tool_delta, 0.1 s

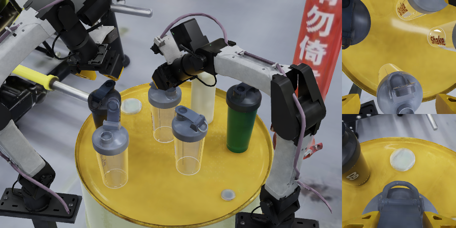R -18 822 1014, -51 70 51, 72 1 70, 32. L -162 733 911, 33 92 20, 90 -24 -36, 59. Camera 1043, 0 69 73, 100 0 0

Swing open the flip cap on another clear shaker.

R501501510499482500493 L500500500500500500501
